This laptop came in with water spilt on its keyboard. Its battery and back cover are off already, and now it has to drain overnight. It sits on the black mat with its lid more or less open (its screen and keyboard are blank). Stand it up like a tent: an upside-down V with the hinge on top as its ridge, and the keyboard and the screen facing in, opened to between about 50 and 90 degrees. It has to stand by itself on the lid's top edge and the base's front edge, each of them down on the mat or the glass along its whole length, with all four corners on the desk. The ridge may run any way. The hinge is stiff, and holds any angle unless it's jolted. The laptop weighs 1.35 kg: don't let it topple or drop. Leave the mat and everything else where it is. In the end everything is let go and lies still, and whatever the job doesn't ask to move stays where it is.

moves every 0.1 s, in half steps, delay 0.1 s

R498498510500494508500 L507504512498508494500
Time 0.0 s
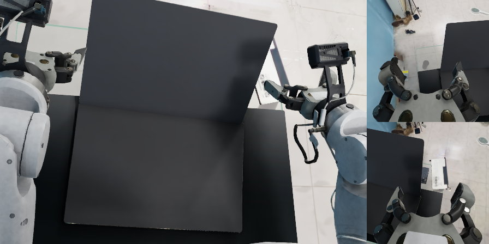C566 R606674335482562576597500524122e626665216 L488666333509556582599500489121e483661211

R493498520497490514500 L517508525497516486500
R497496530497488518490 L518510535495520482491
R493494532497486520490 L522510539495524482491
R494494534497486520489 L522510543495524480489
R490494536497486520494 L524512543495524480493
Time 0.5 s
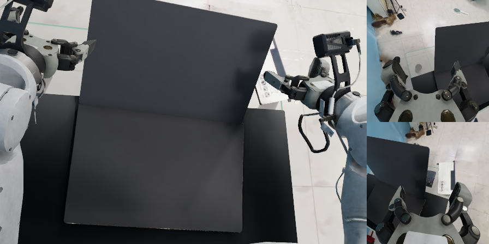C566 R602673341461559571592517536111e627665223 L496669341535556575594483470111e481660220

R486496535495486522491 L528512543495524480491
R484496535495486522493 L532512542495524480493
R495496524497492512500 L517506527497512488500
R495496520500494510494 L515506523496510490494
R487496519499490512495e517492525 L523508523497516488494
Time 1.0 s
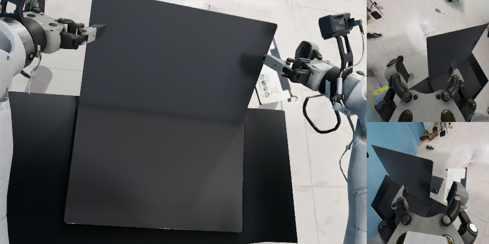C566 R598672347445554564583532545100e628664233 L503671349555551566584468455100e478658233

R489498520497492512500e519490527 L521508523496514490500
R495498514498494506500 L513504517496508494500
R493498512500496506495 L513504513498508494495e485490521
R492498510500496506495 L513504513498508494495e485490519
R492498510500496506500 L510506510498508496500
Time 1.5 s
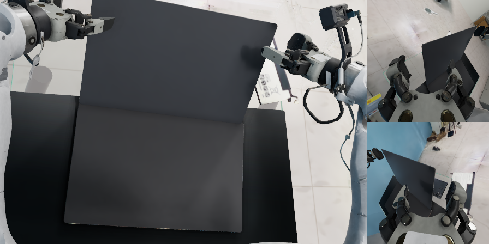C566 R596672351438550560579539548095e630662237 L507672352564548560577461449094e477656239

R492498510500496506500 L510502510498506496500
R492500508498496506500 L510504510498506496500
R492498508498496506500e513494513 L512502509498506494500
R492498508e516494511 L510502508498506496500
R500500504 L506502504
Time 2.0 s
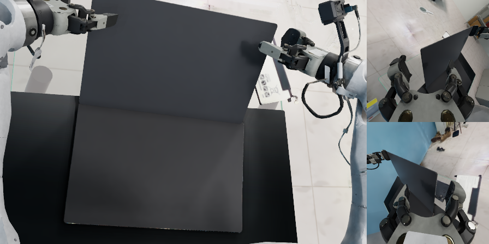C566 R594672352433548558575543550094e630661240 L510673355569546555572457445092e476654243

hold
hold
hold
R492504510502496504492 L510506508500504498493
R483508517502492506492 L519508515502506494493
R475508515502490506484 L527504515502508492484
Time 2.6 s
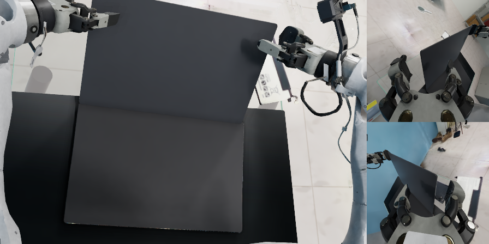C566 R593673354431546556572544553087e631661242 L512674357572544553569456443086e476652246

R467500513504490508488 L532502509502510490487
R470496503502490508490 L528496501502510492490
R476492493502492508500 L522492493500508494500
R487486483506494504500 L513486485504506496500
R493486478510494502500 L505484478510506496500
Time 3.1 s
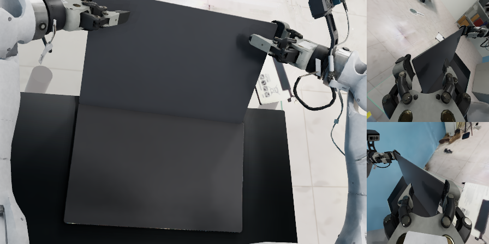C566 R587671355425541552566547559073e630660244 L517673356578539549563454437072e477651248

R493482470514492503500 L501480470516506497500e477510467
R494480464518492503500 L502478466518506497500e472510463
R494482462518492503500 L502482462518508499500
R496484464516492501500 L502484466516508499500
R495488468512492501500 L501486470514508499500
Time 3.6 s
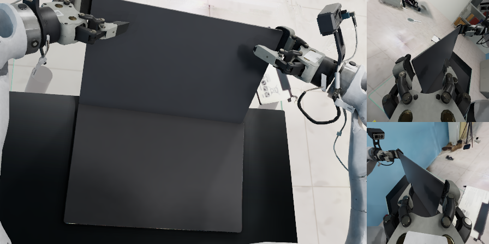C566 R587666347421532553562538569073e631662237 L517667349582530549558462427072e472654241

R495492478508494500500 L501490478508506498500
R497496482508496500495 L503494482506504498500e473498481
R497496482508496500495 L503494484508502500500e469496481
R497496482506496500500 L501496482508504500500
R495496482506496500500 L501496484506504500500
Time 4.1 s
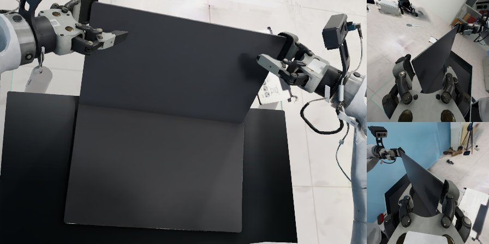C566 R587665343420528553560533573070e633662233 L517665345583526549555467423072e468654236

R495496482506496500500e521496483 L501496484506504500500
R495496482508496500500e525496483 L501494484506502500500e475494485
R495500486 L500496490e474494489
R496502492 L502502494
R496502496
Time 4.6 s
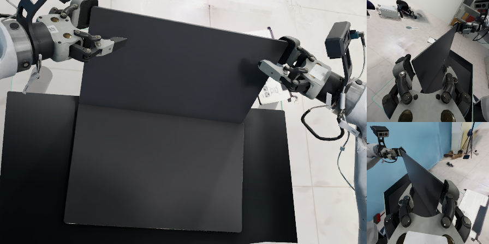C566 R587663341419525553558530576070e636662230 L517664342584524548554470421072e465653233

R494502496
R494502496
R494502496
R496502496
R496502496
R496502496
R496502498
R496502498
R496502498
R496502498
R496502498
R496502498
R496502498
R497496484506496500500 L499494486508504498495
R497492468514492501500 L497490470516508499495
R500490456520492499500 L496490458520508499494
R502490452522492499500e526492453 L494488452522508501500e464492456
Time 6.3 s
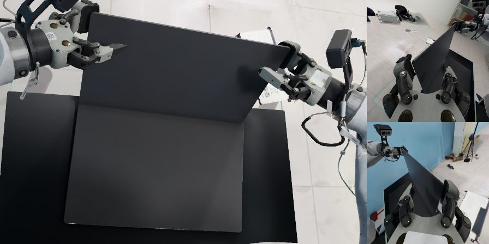C566 R587662336417522551555524580070e636662226 L517663338586520547550476417069e463653230

R503492444524490499495e532490449 L494490446526510501500e420466452
R503496438526488495495 L493496438528514503500
R503500436528488495495 L493508434526512505500
R503502436528490495500e575458445 L493508434526512505500
R505508432526488491500 L493510436526512505495e462472460
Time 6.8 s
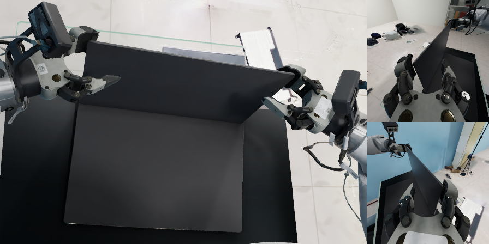C566 R587660322412510547548502588065e643659214 L516661324590509542542499409066e450647219

R505512434526488491500 L493512438528512505495
R505516438526490493500e536468460 L493516440528510505495
R505518440526490491500e534468464 L493516442526508505500e465466472
R506520448524492491495 L492518448524508505500e453454484
R506520454520492493495 L492522452522508507500
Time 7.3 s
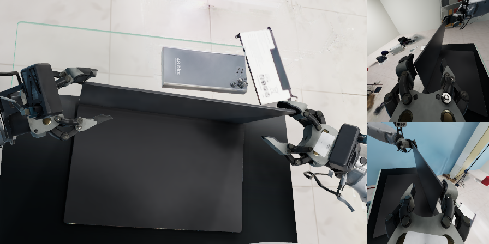C566 R587663305408504540537474589063e656650203 L515663308594502534532527409060e442640211

R506518462518494493495e548456492 L494520462518506507500
R505518470516496493500e554452500 L493516470516504505500
R504532494507490488500 L496524498508510508500e485486527
R505538522499486486500 L497536524499514512500e491492560
R508546542499484486500e532492586 L494546544499514516494
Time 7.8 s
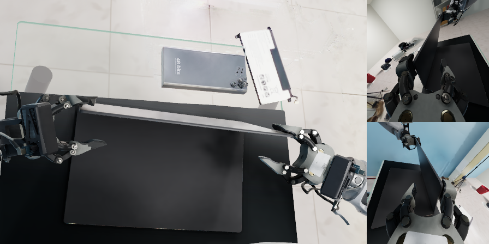C566 R587668300406506533529464589059e663643204 L515669302596504527524537410060e438636212

R508552548501486486500e528490593 L496554546499514514494
R510546539501490486500 L498542538500510510500
R506542538502490490492 L496544536502508508494
R504552538500488490492 L496556536500510510495e519500573
R504546538500492490494e497498564 L498550534500508510500e517496567
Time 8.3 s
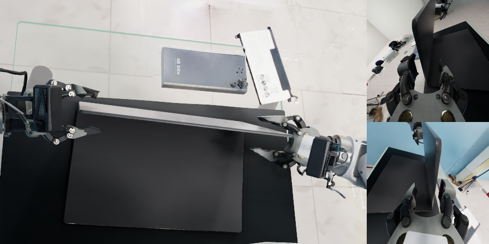C566 R587684308404518519512464593052e665644223 L515684310598516514508537407051e442639229

R502536534502494492494e499494558 L499540530502508510494
R505536528502492492494 L501538526500508508494
R503532528500494494500 L501534526500506506500
R499524526500496496500 L499526524502504504500
R499512518 L497514516
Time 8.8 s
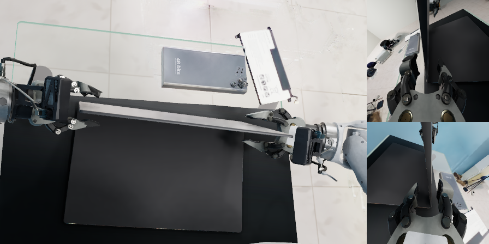C566 R587693313404524513504465593046e664644234 L515694315597522507498537407045e447639241

R499508516e503490522 L497510514500500502500
R499510514502500498500e503490524 L497512512e507492522
R505514514 L499512512e507492524
R505508516 L498514510502502502500
R501508514 L497510512
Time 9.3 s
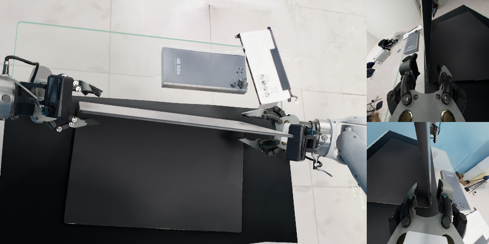C566 R586696314404525512502465594046e663644238 L516698316597523506497536407045e449638246

R499508514 L499510514
R499506514502500500500 L499508512
R499500512e501494516 L498502508
R502496510e506492510 L496498508
R506496508 L496498506
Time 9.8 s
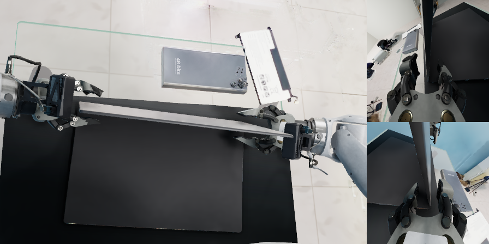C566 R585699315404525511502465594046e661645240 L516700317597523505496536407045e452639248

R508496508 L496498506
R506496508 L498496506
R506496508 L498498506
R504496508 L498498504
R502496504
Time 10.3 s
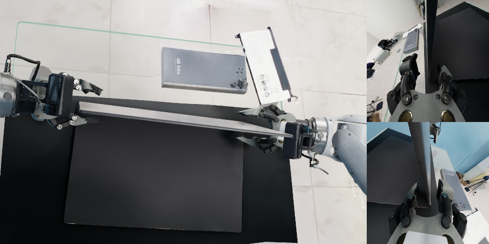C566 R586698316404525512502464593046e662644241 L516700318597523506497537407045e452639249

hold
hold
hold
hold
R500500500502500500480 L500500500502500502480
R500502498504500500480 L500500500504500500480
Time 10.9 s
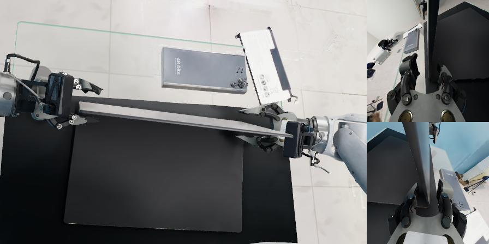C566 R586698316404525512502464593042e662644241 L516700318597523506497537407042e452639249

R500502498502500500462 L500500498502500500462
R500500498500500500472 L500504498500500500472
R500500500502500500486 L500502498500500500485
hold
hold
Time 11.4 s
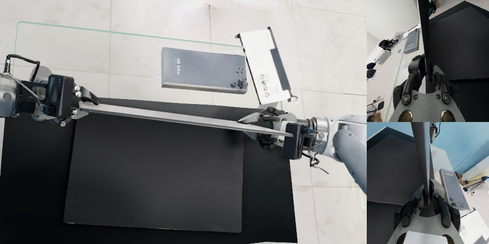C566 R586698316404525513502463593005e662644240 L516700318597523506497538408005e452639248

hold
R500492498506500500496 L500492498506500500496
R500486494512500499496 L500486494512500501496
R500472490516500499496 L500474490516500499496
R501464488520500501496 L501464488520500499496
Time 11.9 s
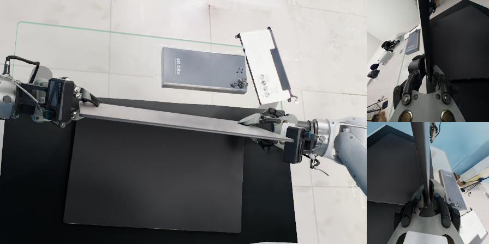C566 R586697315404525514502458591005e664643239 L516698317597523507497543410005e449638245

R499454484524498501496 L499456484524500499496
R499450480526500499496 L499450480526500497496
R499444474530500499496 L499446474530500497496
R499442468532500499496 L499444470532500497496
R500442462534498500496 L500444464532502497496
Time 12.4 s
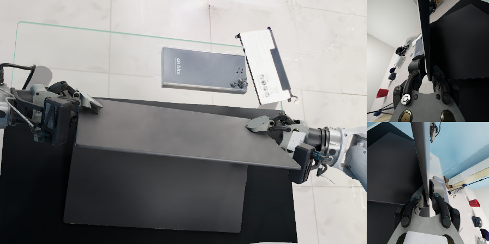C566 R586686310404522520502438578005e671637231 L516688312597521513497563422005e441635235

R500444458534498502496 L500446460532502497496
R500446456532498499496 L500446456532500497496
R498444454532500499496 L498444454532500497496
R498436458532498499496 L498436458532500499496
R498430462530498499496 L498430462530500499496
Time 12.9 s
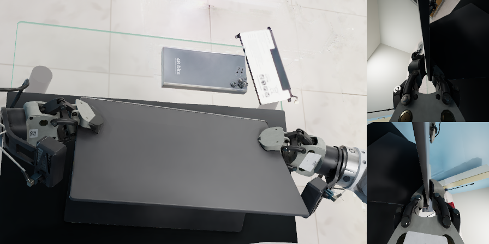C566 R586673300404515525501417556005e679625224 L515674302597515518498583444005e432627223

R499436482530498499496 L499434482532500497496
R498448500530496499496 L498446498532500497496
R497460520532498499496 L497456518534498500496
R496464534534498500496 L497460528534498500496
R498466546536498502496 L496466538534498498496
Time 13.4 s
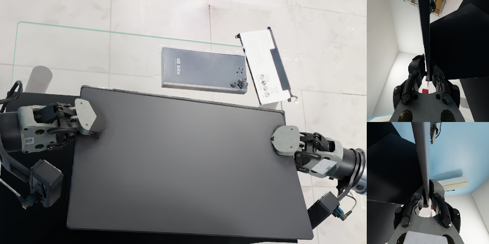C566 R586660298404510526499405531005e682616224 L515661301597509522498595470005e428620218

R498466552536498502496 L498470544536498498496
R498470554536498504496 L498474546534496500496
R500474552536498504496 L498474546534496500496
R500478546536500504496 L498480540534496498496
R500480542536500504496 L498482536536496498496
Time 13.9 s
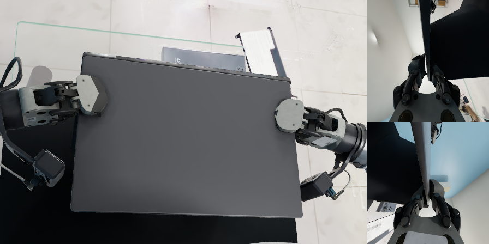C566 R586656309403502525498400501005e677627226 L515656310597502525498600500005e431626221

R501486530534498504496 L499488526534496500496
R501488522534498504496 L501490518534496500496
R500494508532500503496 L500496504532498499496
R500498496530500503496 L500500494530498499496
R501506484526500503496 L501506484526498499496
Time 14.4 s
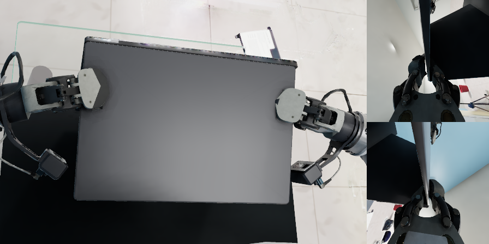C566 R586655313403493523499405469005e672635228 L515655312596494526498595531005e434631222

R501508480522500503496 L499510480522498499496
R499504486514500503496 L499506486512498499496
R498504492508502502496 L498506492508498498496
R500504492508502504496 L500504494508500498496
R500504494508502504496 L500506494508500498496e517522489
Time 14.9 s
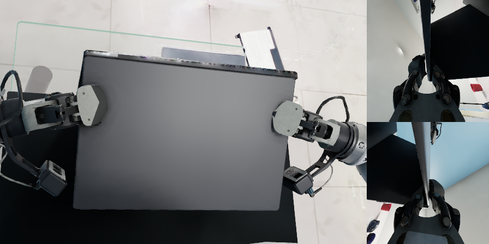C566 R586659308403491521500409458005e671637226 L515659308596491525497591542005e436633219

R500502496506500502496 L500504496508498498496e519524485
R500498498 L498500498
R498500500504502502496e484520489 L498500500
R498502500e481526487 L498502502
R500504500 L500504502e520522493
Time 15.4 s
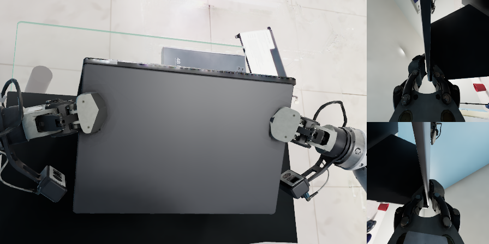C566 R586661307403490521500410456005e670639224 L515661306596491525497590544005e438636217

Le518520493
R500496504 L500496504
R500496504 L500496504
R500494504 L500496504
R500494504 L500494504
R500496504 L500494504
R500496504 L500496502
R500496504 L500496502
R500496502 L500496502
R500496502 L500496502
L500496502
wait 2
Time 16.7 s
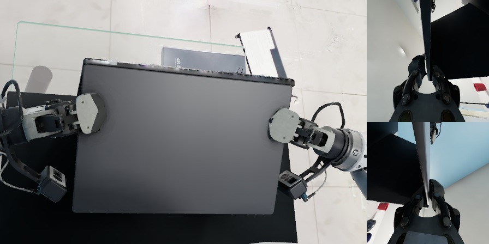C566 R586662307403489521500411455005e668641223 L515661306596490526497589545005e440639216

hold
R500498500502500502540
R500498500502500502540
R500504498500498500536
R500510496498498498517
R500510496498498498506
R498508496
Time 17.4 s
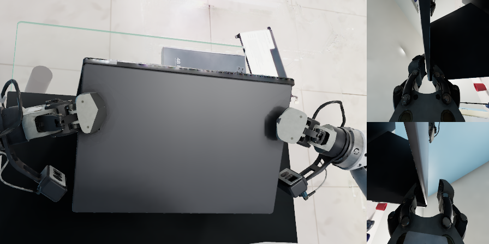C566 R586661307403488521501411454050e668641224 L515661307596490526497589545005e440639216

R500504498
hold
hold
R518502501488502499500
R536502500474502497500
R546504498468502495500
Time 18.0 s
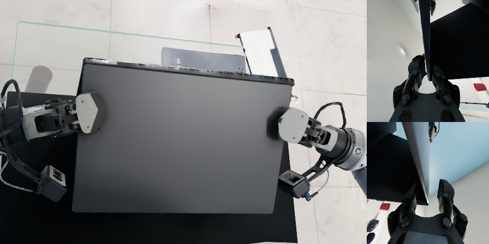C566 R589661308403490523501407463050e670638223 L515661307596490526497589545005e440639216

R546502498466502496500 Le514516495
R540504500464502496500 Le518518493
R536506500462500494500
R530504501464500496500
R526504503464502496500
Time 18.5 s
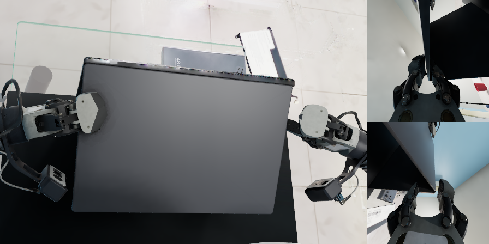C566 R599662309404501527498400496050e677628223 L515661307596490526497589545005e442641215

R522506505464502496500 Le518518493
R520506505464502496500 Le520520491
R516506509464502496500
R512506509464500496500
R509504512466502496500
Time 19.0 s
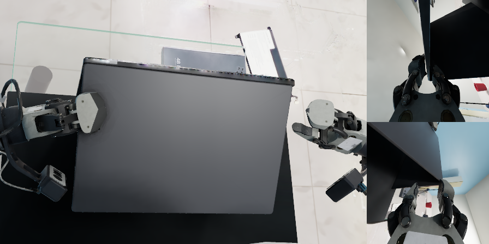C566 R603664310404511527496404527050e680623224 L515661307596490526497589545005e444642214

R507506516466502496500
R505508516464502496500 Le520518495
R503506518466502498500 Le520518493
R501508520466504498500
R499508524466504498500
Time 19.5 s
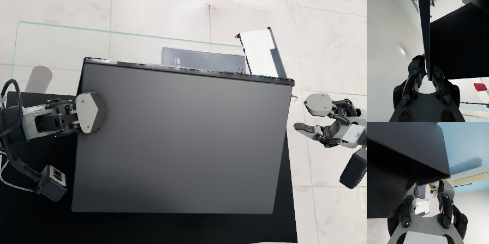C566 R605667314405523522494419558050e679623228 L515661307596490526497589545005e446644213

R499508524466504498500
R497506526466504498500
R495508524466502498500 Le518516495
R495508524466502498500 Le520516495
R493508526466504498500
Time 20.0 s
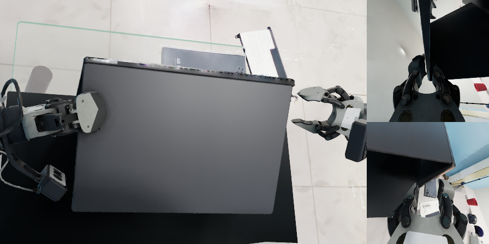C566 R605671319407532514494446584050e676627235 L515661307596490526497589545005e448646213

R493506526466504498500
R491506522466502500500
R491504520470502501500e500478544
R493502514480502499500e508460538
R502506510478502493500
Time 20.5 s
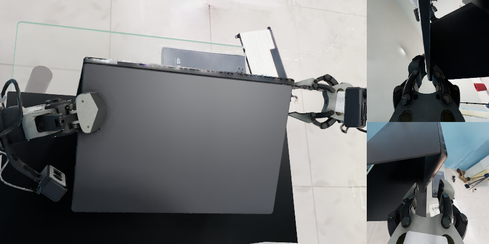C566 R602673323406535507496471596050e673628243 L515661307596490526497589545005e449646212

R499506512470502495500 Le512508499
R502504508480500495500 Le512508499
R504502510480502493500
R498500506472502495500
R502502504484500495500
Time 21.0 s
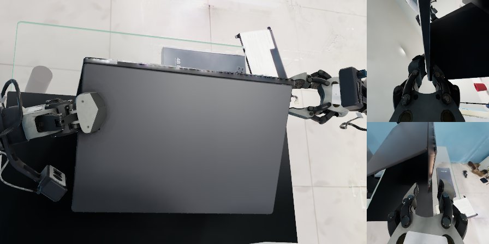C566 R601674324407537501498493600050e674615253 L515661307596490526497589545005e450647212

R502498506
R500498504
hold
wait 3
R476500499502500508500
R452500500501500518500
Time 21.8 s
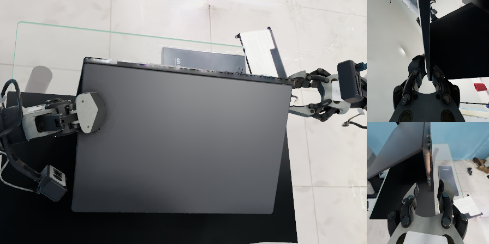C566 R600674325407538499498497600050e673611258 L515661307596490526497589545005e450647212

R438504495499498522500
R440508497499498522500
R450510498499498516500e477512527
R460512496500498506500e483500523
R478506497500500500460
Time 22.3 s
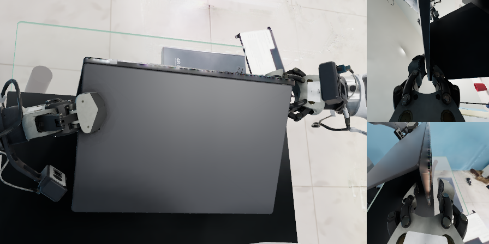C566 R587675325403523499498496600050e669615263 L515661307596490526497589545005e450647212

R492500500500500500460
R500500500500500500463
R502500500500500500482
R500502498500500500488
R500502498500500500488
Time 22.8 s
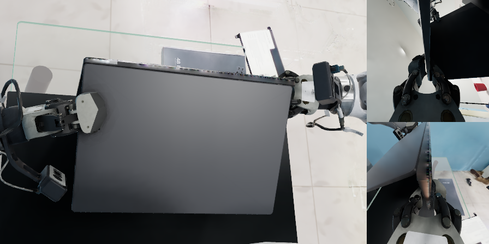C566 R586675325403522499498496600013e668615264 L515661307596490526497589545005e450647212

R500500498500500500488
R500500498 L500500500502500500540
L500500500502500500540
L500502498500502500532
L500504498500502500512
L500506498
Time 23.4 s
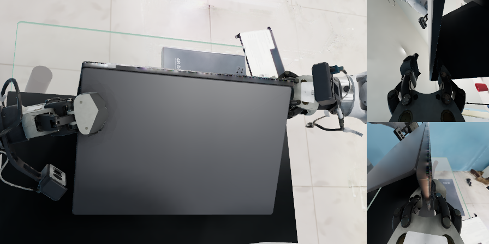C566 R585675324403522499498495600013e668615264 L515660307596489526498589546044e450647212

L500504498
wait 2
L474500499500500504500
L450498500500500508500
L430492501499498516500
L428488499499498520500
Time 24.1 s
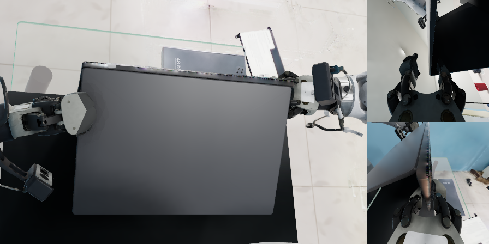C566 R585675324403522499498495600013e668615264 L509661306597493525495589546044e447645212

Re495486512 L448488500501500516500
R502500494504500500490e502484506 L454482500499500518500
R503502486510498498490 L446472498499500522500e448440496
R501502478516500499490 L462476498501500516500e458450498
R501502472520500499490 L488494497500502506500
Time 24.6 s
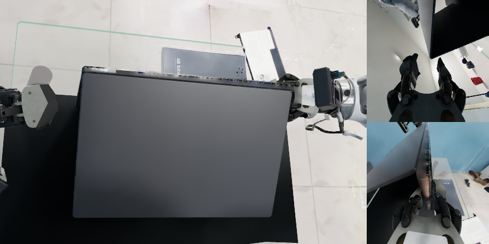C566 R585675322403522500498489599013e670613262 L494656307596510526478586546044e437635211

R504504466522500499490
R504506462526500499490
R502508458528500499490
R502510460528500499490
R501506474516500501490
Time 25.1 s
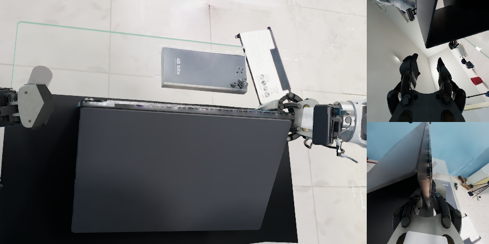C566 R586677313403523505497468595013e674612256 L494656306596510525479587545044e435633211

R501504478512500503490
R497500478516500503487 Le492490500
R495500478516500503487 Le492490500
R495498484512500503487
R497498486510500504490
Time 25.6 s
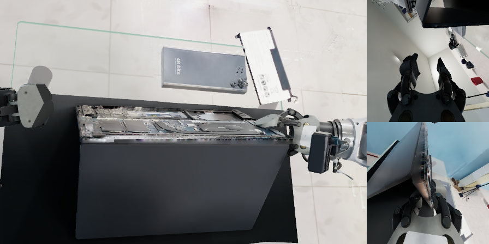C566 R587680308403523508497455589014e677611252 L494656306596511525479587545044e435632211

R497498488510500504490
R496496490508500502490
R492496490508498502490
R491496486510498502490
R491496488506498504490
